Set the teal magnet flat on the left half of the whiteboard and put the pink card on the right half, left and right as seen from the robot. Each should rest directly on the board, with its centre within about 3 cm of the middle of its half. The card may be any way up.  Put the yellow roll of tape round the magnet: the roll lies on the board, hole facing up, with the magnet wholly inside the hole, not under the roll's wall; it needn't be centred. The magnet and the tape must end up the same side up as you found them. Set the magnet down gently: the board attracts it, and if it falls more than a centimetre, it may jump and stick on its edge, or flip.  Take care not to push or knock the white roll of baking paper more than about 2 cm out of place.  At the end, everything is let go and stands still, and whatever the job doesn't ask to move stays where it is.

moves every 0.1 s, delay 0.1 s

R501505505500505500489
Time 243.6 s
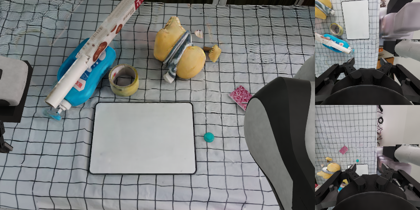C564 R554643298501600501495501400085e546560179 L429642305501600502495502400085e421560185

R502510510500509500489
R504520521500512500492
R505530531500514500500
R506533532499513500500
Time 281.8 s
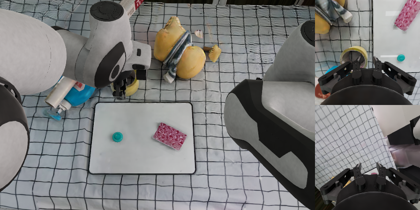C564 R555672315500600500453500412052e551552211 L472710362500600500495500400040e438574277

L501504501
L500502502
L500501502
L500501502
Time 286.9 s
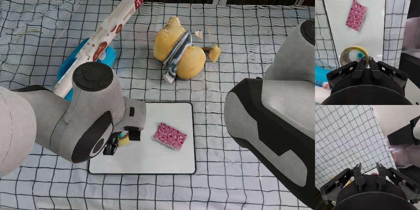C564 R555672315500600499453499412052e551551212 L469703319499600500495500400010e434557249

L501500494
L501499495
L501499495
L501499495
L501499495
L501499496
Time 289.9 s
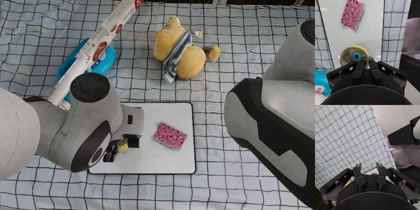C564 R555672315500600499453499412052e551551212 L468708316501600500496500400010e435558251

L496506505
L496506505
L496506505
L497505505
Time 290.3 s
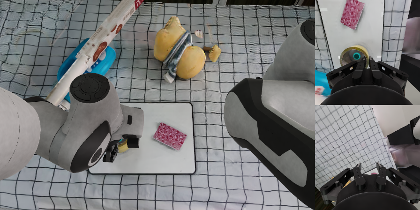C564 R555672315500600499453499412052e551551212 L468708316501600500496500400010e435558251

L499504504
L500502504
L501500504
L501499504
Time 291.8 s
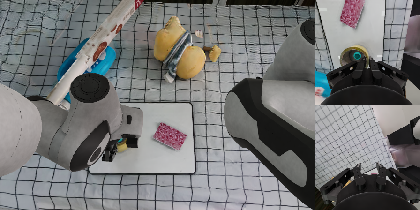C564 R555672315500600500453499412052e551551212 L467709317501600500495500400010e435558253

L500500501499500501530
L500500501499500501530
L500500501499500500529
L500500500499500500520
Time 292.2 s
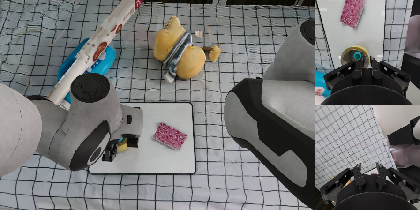C564 R555672315500600500453499412052e551551212 L467709317501600501495501400025e435558253

L499501500499500500511
L500501499
hold
hold
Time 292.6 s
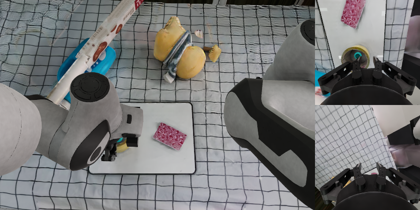C564 R555672315500600499453499412052e551551212 L467709317501600501495501400040e435558253

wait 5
L500496499
L500493498
L500488497
L500483496
L499468494
L498455492
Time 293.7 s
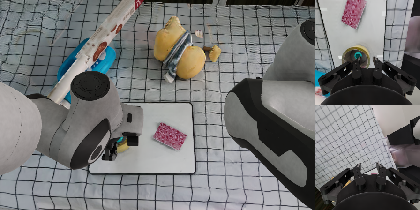C564 R555672315500600499453499412052e551551212 L468708318501600500496500400040e435558252

L495440488
L492431484
L487430479
L483433474
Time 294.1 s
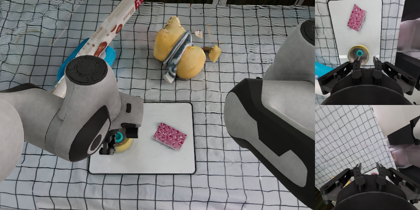C564 R555672315500600500453499412052e551551212 L468695317500600499496499400040e432554240

L482448472
L483462473
L487478478
L490489483
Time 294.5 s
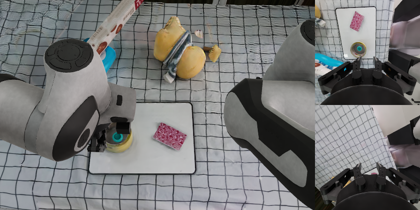C564 R555672315500600500453499412052e551551212 L464680314500600500496500400040e428552223

L493496487
L495499489
L496499490
L496498491
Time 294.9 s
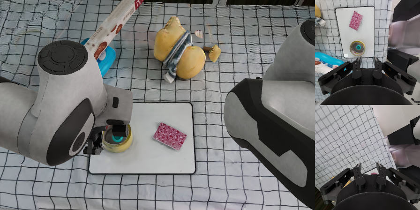C564 R555672315500600500453499412052e551551212 L463679312499600501496501400040e427551220

L497498491
L497497492
L497497493
L497497493
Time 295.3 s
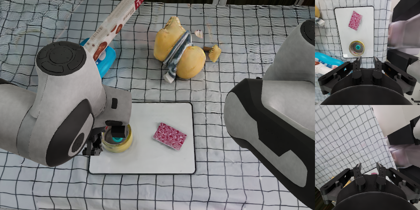C564 R555672315500600500453499412052e551551212 L463679312500600500496500400040e427551219

L498497493
L498497493
L498497493
L498497493
L498497493
L498497494
L498497496
L500498498
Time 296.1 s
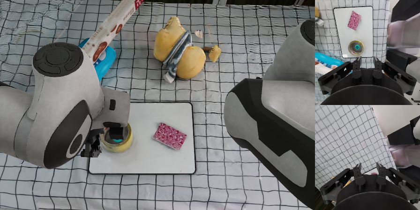C564 R555672315500600500453499412052e551551212 L462678310500600500495500400040e427552218

hold
hold
L502502500
L502502500
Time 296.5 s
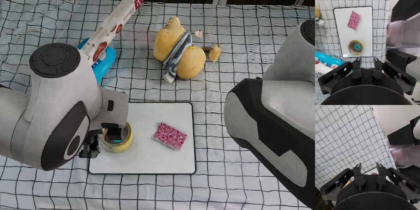C564 R555672315500600500453499412052e551551212 L462678310500600500495500400040e426552217

L502502500
L502501500
L502501501
L502501501
L502501501
L502501501
L502501501
L502501501
L502501501
L502501501
L502501501
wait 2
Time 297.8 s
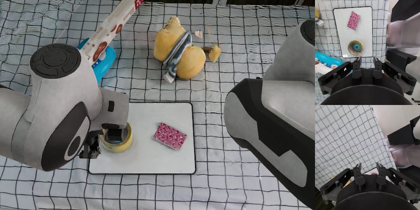C564 R555672315500600500453499412052e551551212 L462678310501600500495500400040e426552217

hold
hold
hold
hold
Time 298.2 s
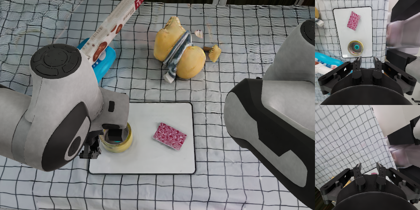C564 R555672315500600500453499412052e551551212 L462678309501600500495500400040e426552217

done
